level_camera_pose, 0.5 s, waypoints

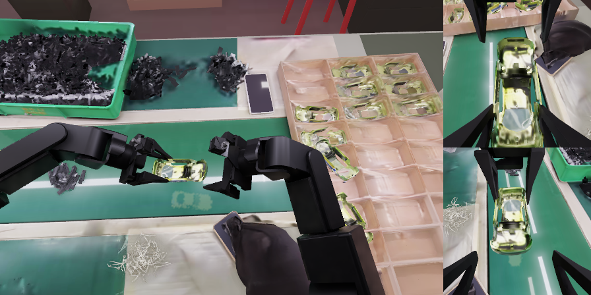R -23 587 222, -79 60 9, 11 0 99, 88. L -131 606 228, 80 59 -7, -10 1 -100, 52. Camera 748, 0 91 42, 100 0 0
R494647306421560509511500599088 L467652307580559493490501400052

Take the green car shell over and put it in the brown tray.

R483650305420559509510500599089 L467652307580559493490501401010
